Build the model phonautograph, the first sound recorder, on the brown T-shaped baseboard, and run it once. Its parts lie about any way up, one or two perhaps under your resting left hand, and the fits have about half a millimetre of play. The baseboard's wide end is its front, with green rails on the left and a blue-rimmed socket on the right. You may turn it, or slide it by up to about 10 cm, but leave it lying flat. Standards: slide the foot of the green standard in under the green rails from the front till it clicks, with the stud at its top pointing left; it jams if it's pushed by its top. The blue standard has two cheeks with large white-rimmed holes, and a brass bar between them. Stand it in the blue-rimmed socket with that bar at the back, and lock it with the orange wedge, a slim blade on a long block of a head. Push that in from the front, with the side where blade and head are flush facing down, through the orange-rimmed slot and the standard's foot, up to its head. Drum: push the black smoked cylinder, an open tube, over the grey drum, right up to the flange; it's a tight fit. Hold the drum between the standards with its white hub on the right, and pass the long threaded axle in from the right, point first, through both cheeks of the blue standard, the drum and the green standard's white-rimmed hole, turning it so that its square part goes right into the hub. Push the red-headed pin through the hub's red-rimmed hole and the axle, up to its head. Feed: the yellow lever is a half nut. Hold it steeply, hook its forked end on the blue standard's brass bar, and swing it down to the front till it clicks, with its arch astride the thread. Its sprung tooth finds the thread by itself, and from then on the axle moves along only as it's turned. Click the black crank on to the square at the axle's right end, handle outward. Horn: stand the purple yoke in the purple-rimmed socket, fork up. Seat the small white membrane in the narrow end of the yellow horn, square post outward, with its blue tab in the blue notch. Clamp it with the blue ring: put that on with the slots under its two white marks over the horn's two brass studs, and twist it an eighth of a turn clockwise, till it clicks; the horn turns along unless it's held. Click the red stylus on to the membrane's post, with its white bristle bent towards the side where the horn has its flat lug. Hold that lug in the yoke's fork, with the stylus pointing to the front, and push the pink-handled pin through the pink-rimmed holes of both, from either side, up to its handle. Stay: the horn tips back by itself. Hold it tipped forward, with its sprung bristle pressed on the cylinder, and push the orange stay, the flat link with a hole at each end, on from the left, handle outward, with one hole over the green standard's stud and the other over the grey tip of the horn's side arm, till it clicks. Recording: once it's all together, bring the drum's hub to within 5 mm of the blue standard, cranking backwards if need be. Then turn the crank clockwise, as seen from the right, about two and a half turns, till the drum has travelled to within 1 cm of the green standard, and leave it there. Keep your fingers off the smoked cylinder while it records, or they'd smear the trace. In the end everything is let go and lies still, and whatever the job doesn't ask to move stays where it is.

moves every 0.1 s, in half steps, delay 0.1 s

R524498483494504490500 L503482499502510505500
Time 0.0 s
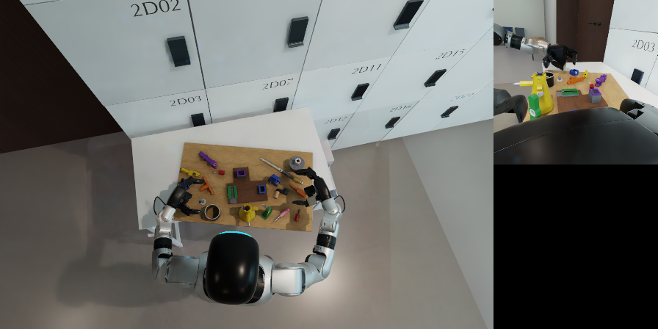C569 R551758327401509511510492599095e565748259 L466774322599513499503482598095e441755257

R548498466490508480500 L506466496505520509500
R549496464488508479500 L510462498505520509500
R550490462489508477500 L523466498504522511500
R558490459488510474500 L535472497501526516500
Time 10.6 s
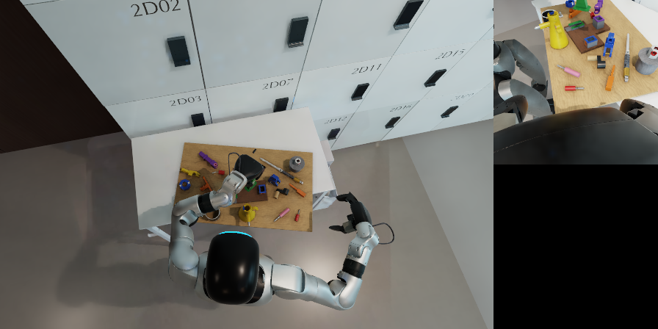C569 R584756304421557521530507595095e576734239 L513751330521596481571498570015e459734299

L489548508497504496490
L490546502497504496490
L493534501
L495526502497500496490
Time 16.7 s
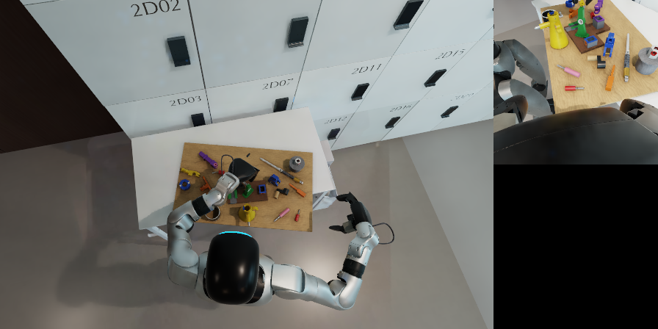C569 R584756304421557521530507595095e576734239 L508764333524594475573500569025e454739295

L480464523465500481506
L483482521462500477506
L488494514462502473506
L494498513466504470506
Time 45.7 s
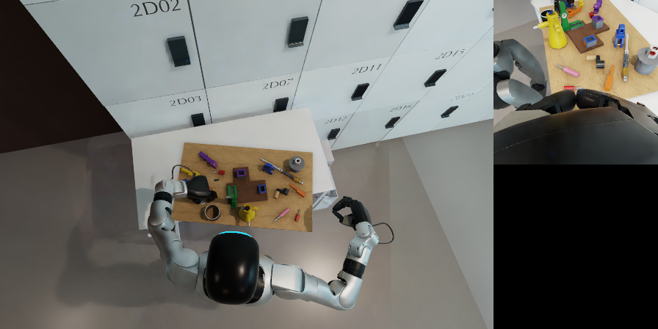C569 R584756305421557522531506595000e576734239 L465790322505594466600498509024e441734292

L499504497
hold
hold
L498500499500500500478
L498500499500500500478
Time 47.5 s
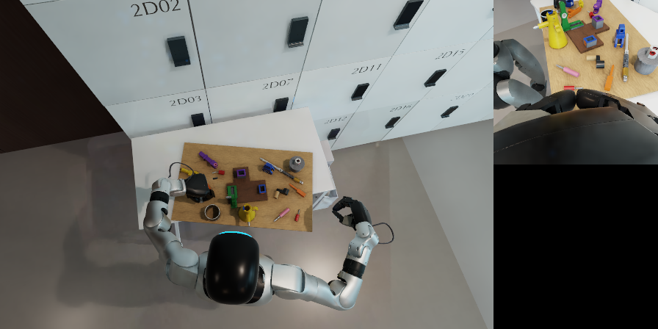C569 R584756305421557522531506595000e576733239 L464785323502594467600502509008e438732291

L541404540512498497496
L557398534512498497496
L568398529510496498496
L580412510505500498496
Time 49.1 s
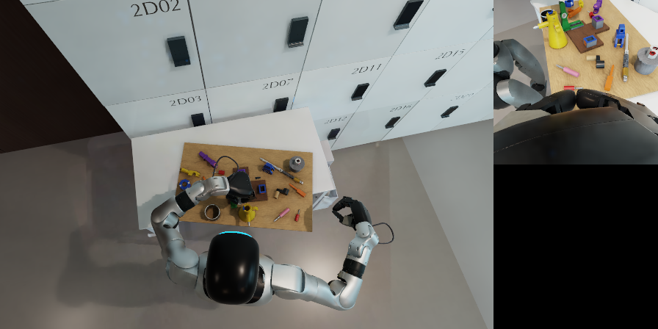C569 R584756305421558522531506595000e576733239 L502758314497593464600506507008e444732295

L530496484503496488496
L522496491504498491496
L515500496505498494496
L512504499504498495496
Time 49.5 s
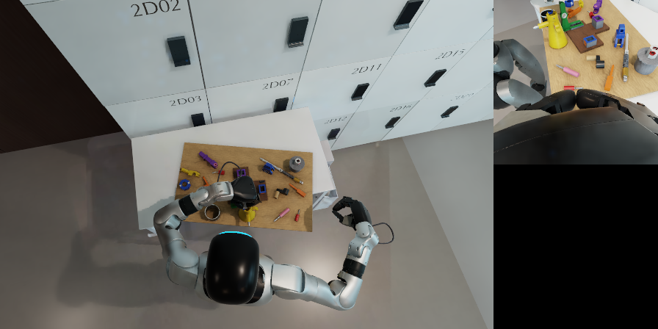C569 R584756305421558522531506595000e576733239 L506759311501593464600502509008e445735294

L510508498504496495496
L510510498504496495496
L510510498505498494496
L509506500504498495496
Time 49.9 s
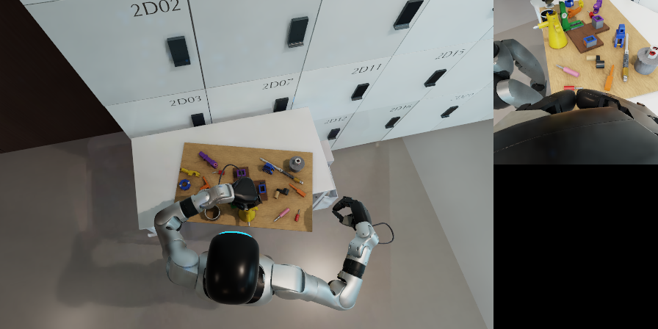C569 R584756305421558522531506595000e576733239 L507762310503593464599501511008e446736293

L508500502504500495496
L506494501
L506494501
L504494500
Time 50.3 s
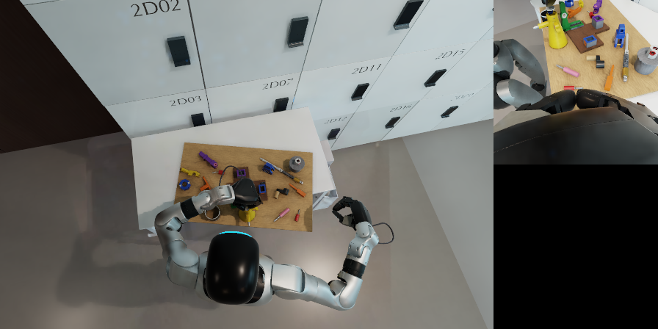C569 R584756305421558522531506595000e576733239 L508763310504594465599500512008e446737292

L504494502
L504494502
L504494502
L502496501
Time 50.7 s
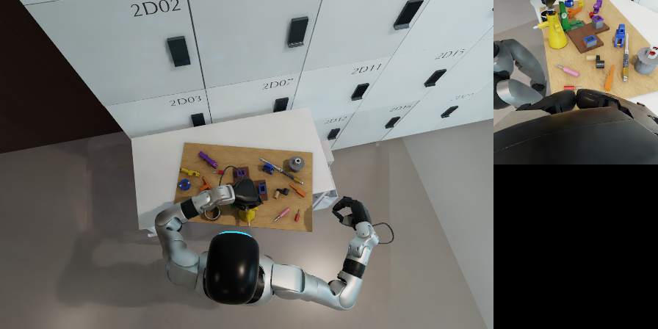C569 R584756305421558522531506595000e576733239 L508762310505594466599499512008e446737292

hold
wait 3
L500506500
L500510500
L502514501
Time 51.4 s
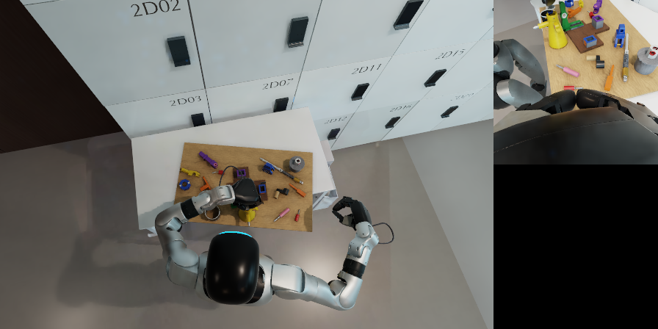C569 R584756305421558522531506595000e576733239 L508762310505594466599498512008e446738292

L500518500
L501514498
L499508497
L501504498
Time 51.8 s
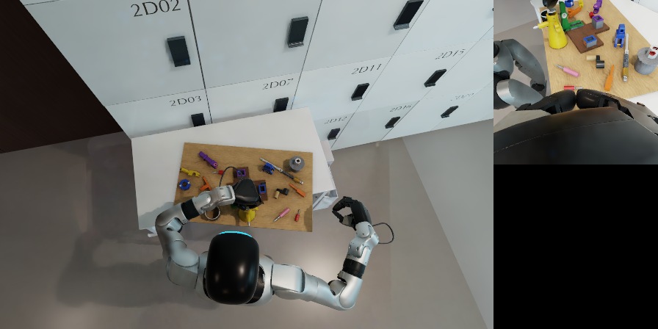C569 R584756305421558522531506595000e576733239 L509764310506594467599498512008e446738292

L498504499
L498506499
L498508499
L498508499
L500508500
L500508500
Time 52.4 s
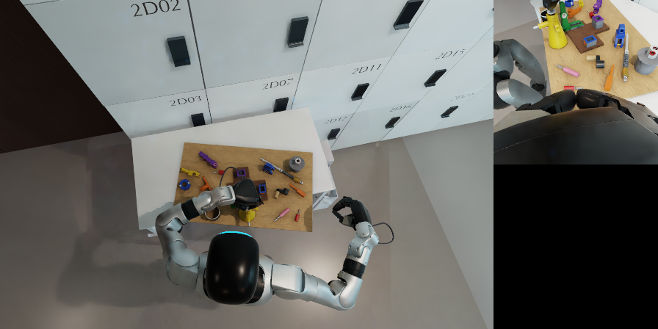C569 R584756305421558522531506595000e576733239 L509765310505594467599498512008e446738292

L500508500
L501508498
L501506498
L500500500
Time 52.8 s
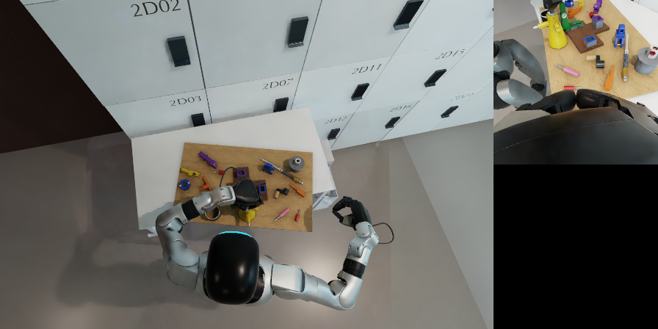C569 R584756305421558522531506595000e576733239 L509765311506594467599498512008e446739292

L500500500500500500496
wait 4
L500502500
L500504500
L498504499
L498506499
L500500500
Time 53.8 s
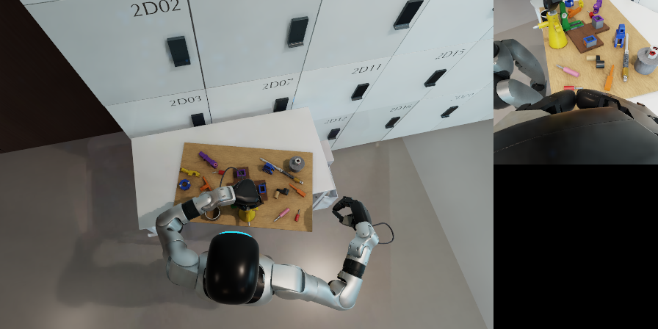C569 R584756305421558522531506595000e576733239 L509765311506594467599497512008e446739292

hold
hold
hold
hold
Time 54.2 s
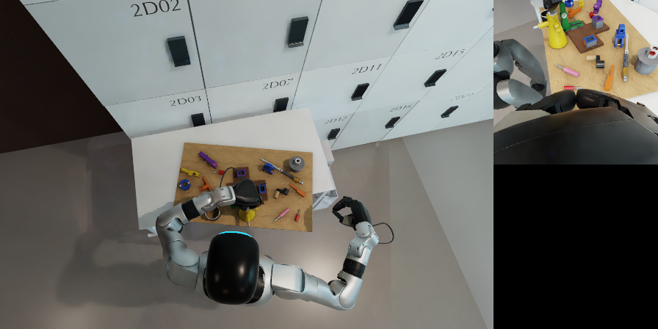C569 R584756305421558522531506595000e576733239 L509765310506594467599497512008e446739292

L499490502501500498496
L499480502
L500480500
L503486499
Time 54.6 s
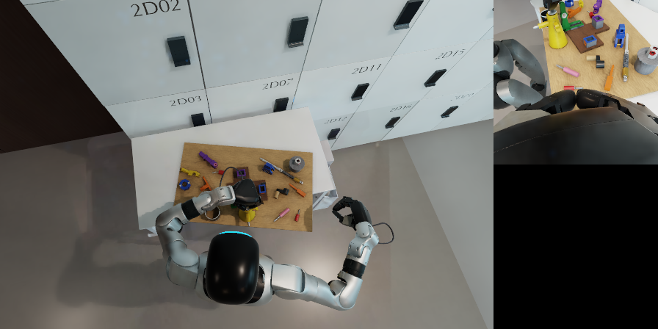C569 R584756305421558522531506595000e576733239 L509764311506594467599498512008e446738292

L502492501
L502494501
L502494501
L502494501
L502496501
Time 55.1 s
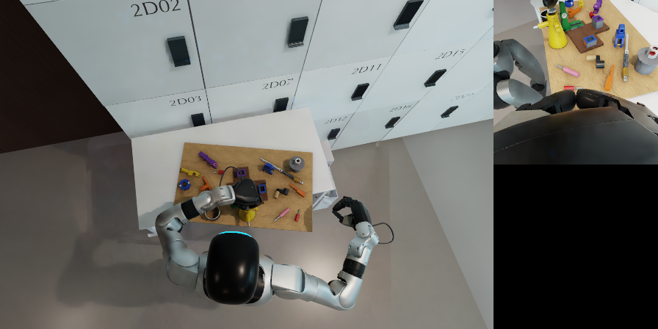C569 R584756305421558522531506595000e576733239 L509764311506594467599498512008e446738292

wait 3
L500504500499500502496
L500510500496500503496
L500510500
L498508499
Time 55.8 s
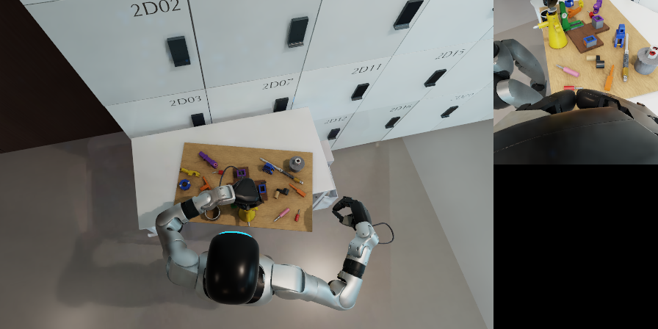C569 R584756305421558522531506595000e576733239 L509763311507594467599497512008e446738292

L499506497
L499504497
L501506498
L501508498
L501508498
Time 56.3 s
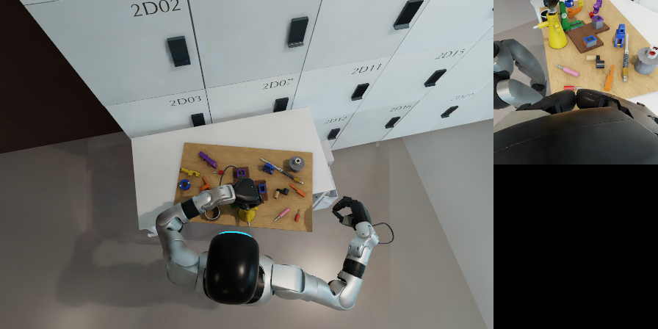C569 R584756305421558522531506595000e576733239 L509764311506594466599498512008e446738292

L500508500
L500508500
L500508500
L499508497
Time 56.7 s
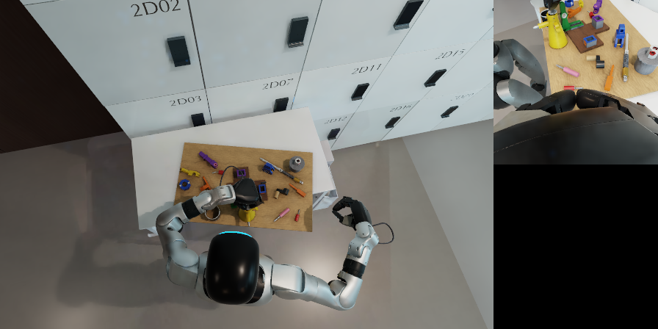C569 R584756305421558522531506595000e576733239 L509765311506594466599498512008e446738292

L498510499
L498510499
L498510499
L499510497
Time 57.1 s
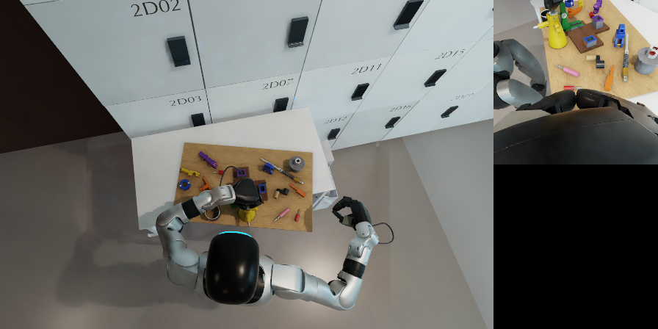C569 R584756305421558522531506595000e576733239 L509765311506594466599497512008e446738292

L499512497
L500500500500500500496
hold
hold
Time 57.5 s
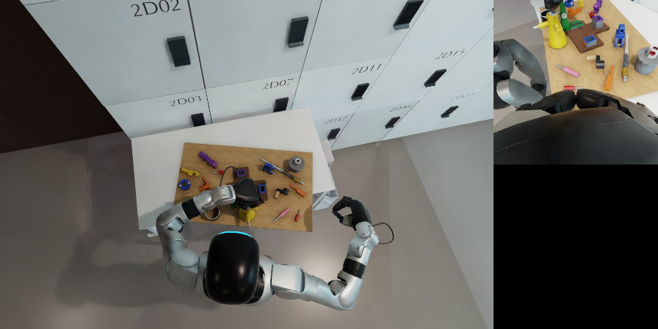C569 R584756305421558522531506595000e576733239 L509765311507594467599497512008e447738292

hold
L500492500
L500482500
L500484500
L500490500
hold
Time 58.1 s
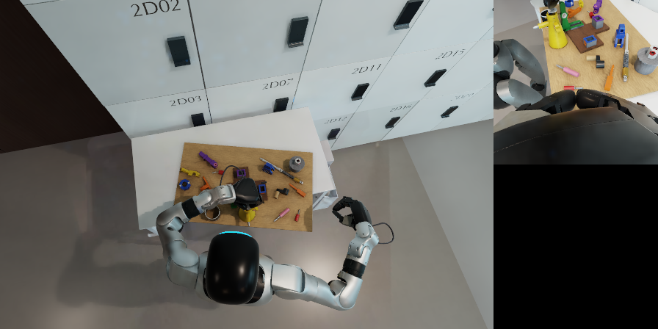C569 R584756305421558522531506595000e576733239 L509764311506594466599498511008e447738292

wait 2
L499502497
L497506492499500502496
L495508491
L496506494
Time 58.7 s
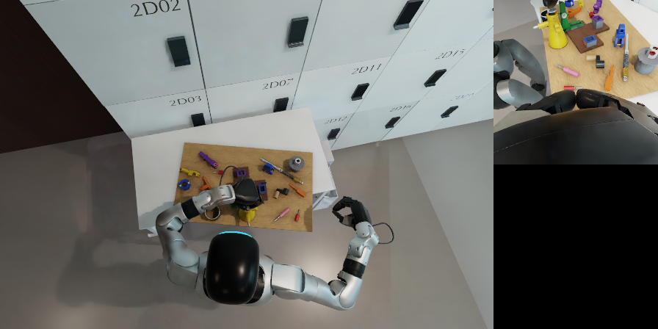C569 R584756305421558522531506595000e576733239 L509764310506594466599497511008e446738292

L497506496
L499506497
L498506499
L498508499
L498508499
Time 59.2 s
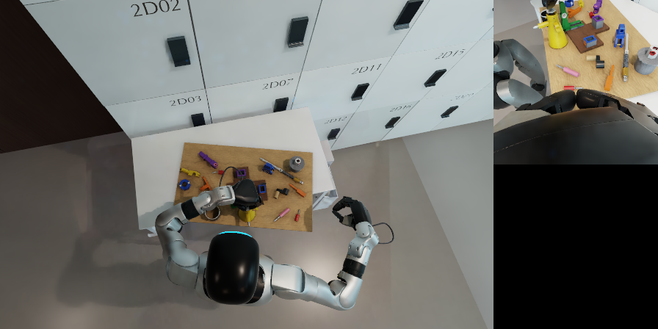C569 R584756305421558522531506595000e576733239 L509764310506594466599498511008e446738292

L500508500
L500506500
L501506503
L502506501
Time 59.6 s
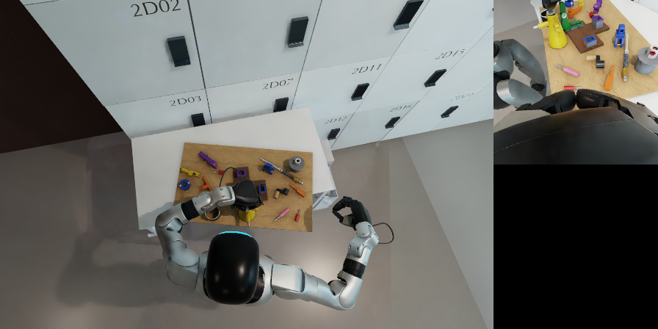C569 R584756305421558522531506595000e576733239 L508765310505594466599498511008e446739292

L502506501
L501506498
L501508498
L501508498
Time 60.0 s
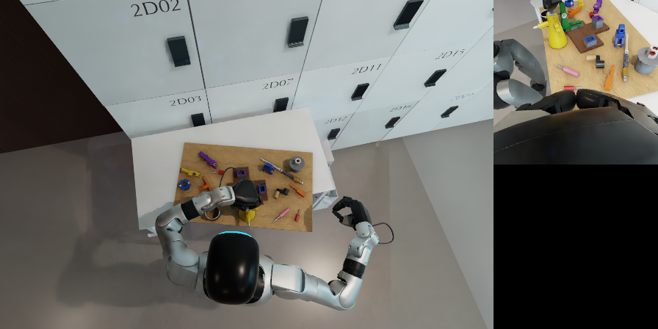C569 R584756305421558522531506595000e576733239 L509765310506594466599498512008e446739292

L500500500
L500500500
hold
hold
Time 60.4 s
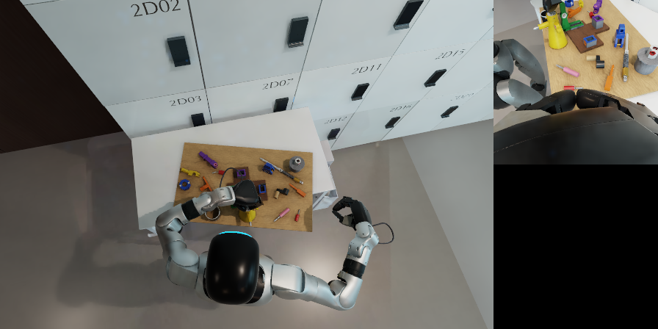C569 R584756305421558522531506595000e576733239 L509766310506594466599498511008e446739291

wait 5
L499500502500500500517
L499500502500500500517
L500500500500500500513
L501498498501500498509
L503498499501500498507
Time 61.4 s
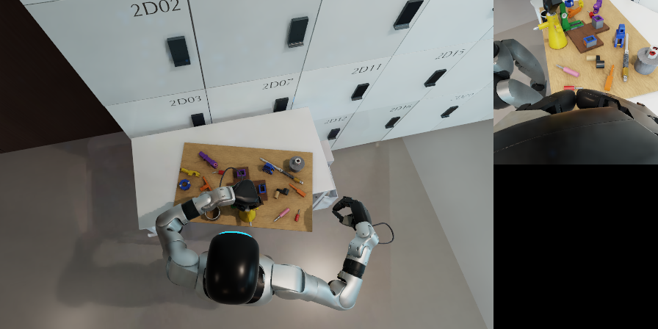C569 R584756305421558522531506595000e576733239 L508766310505594466599499512013e446739292

L503498499501500498506
L503498499501500498506
L501498498501500498505
L501500498500500500505
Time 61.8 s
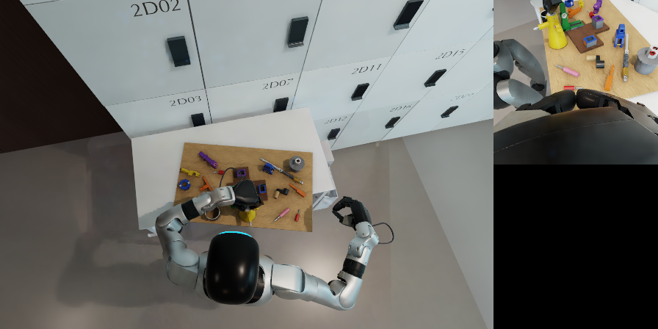C569 R584756305421558522531506595000e576733239 L509766310506594466599498511015e446739291

L500500500500500500505
L499500502500500500505
L499500502500500500505
L499500502500498500505
L499500502500500500505
L500500500500500500505
L498480508500500500505
L497460514500500500505
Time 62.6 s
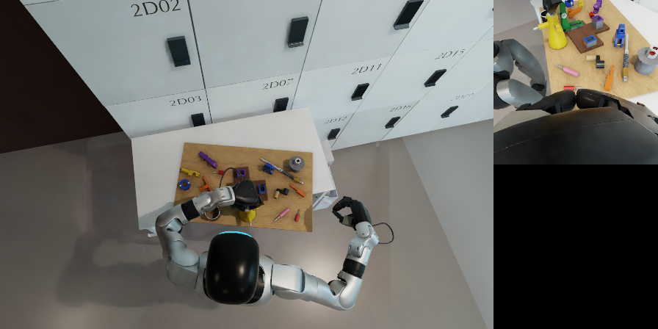C569 R584756305421558522531506595000e576733239 L509766310506594466599498512015e446738292

L497446530499492502505
L494444539496484503505
L488460552495468502505
L482476556493460501505
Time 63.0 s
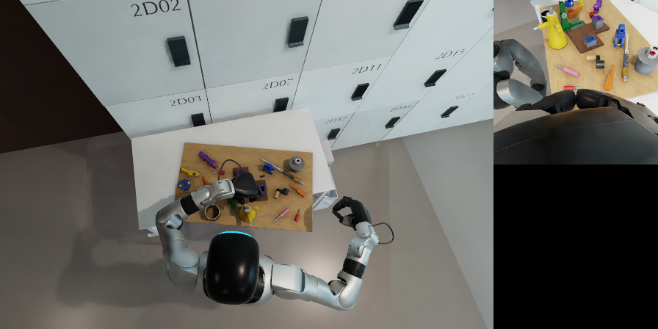C569 R584756305421558522531506595000e576733239 L508757316507594467599499517015e447735294

L475492555494454499508
L472498553496452500508
L465506550496452500515
L461512548496452500514
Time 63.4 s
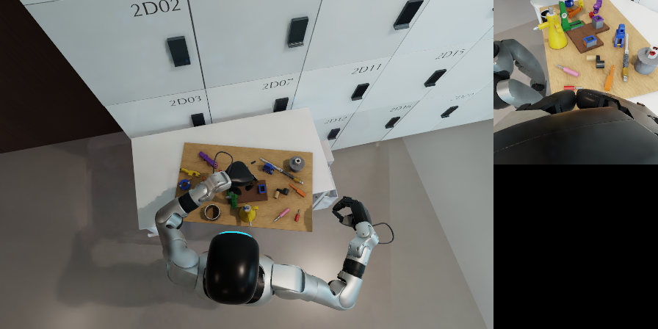C569 R584756305421558522531506595000e576733239 L504756324516593466591500542017e446734295

L456516545496452500519
L454516544498452499516
L448518542498452499520
L447520541500452500516
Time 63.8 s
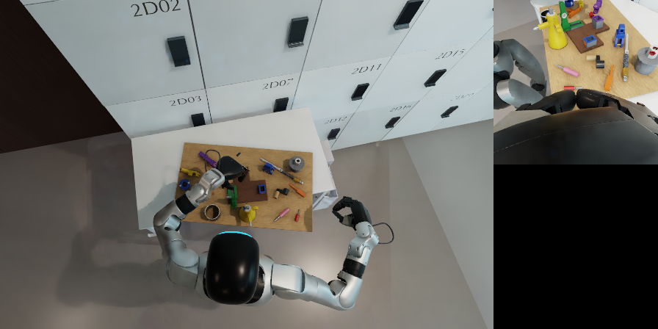C569 R584756305421558522531506595000e576733239 L497759331525591469576501565029e444736292

L442522536500452500519
L439522535500450500516
L433524532500450500518
L432524529501452503515
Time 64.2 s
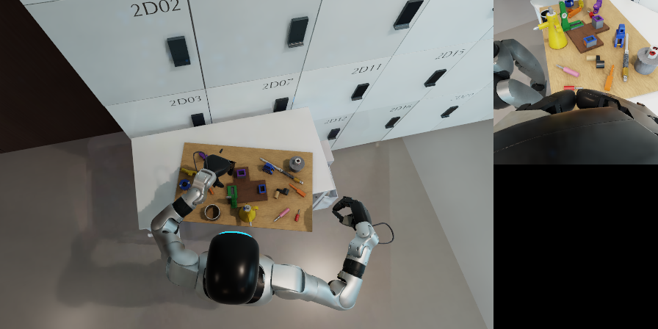C569 R584756305421558522531506595000e576733239 L488764336534591475554503584042e442738289

L428526525503452504512
L425526521502452505509
L421526517502452505507
L419526516504452506506
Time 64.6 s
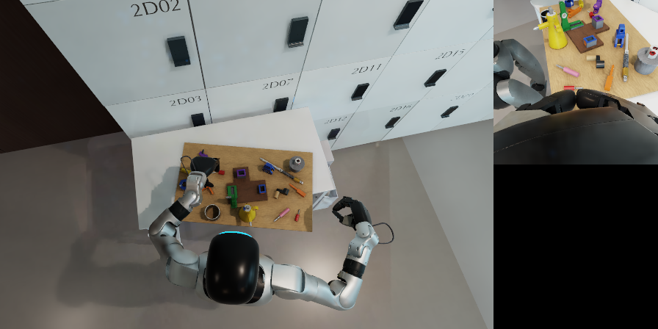C569 R584756305421558522531506595000e576733239 L476769339539591484529504596049e440741286

L415528510505452509506
L414528507505454509506
L440516504503470508506
L440516500503470508505
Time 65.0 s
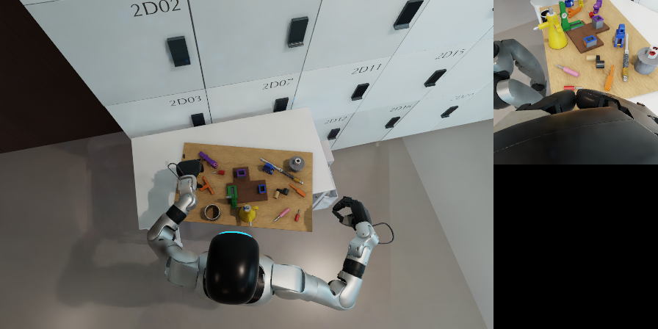C569 R584756305421558522531506595000e576733239 L464774340539592495502504600050e439743282

L436518498505468509505
L442518496505470509505
L450514498505474509505
L457514497503478508505
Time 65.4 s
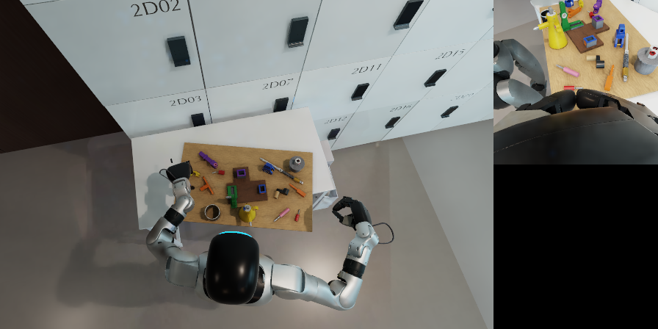C569 R584756305421558522531506595000e576733239 L455777340537593503485503599050e438744280

L459516493503480508505
L465514494503482508505
L473510496501488507505
L480510499502490505505
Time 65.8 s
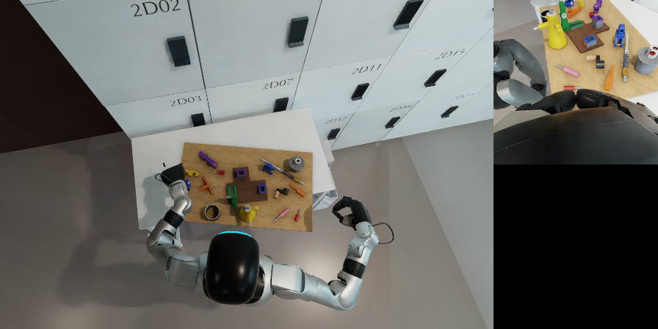C569 R584756305421558522531506595000e576733239 L449780339534594508474502596050e438746278

L483512498503490504505
L485514499503488504505
L487516500503488504505
L487516500503490504505
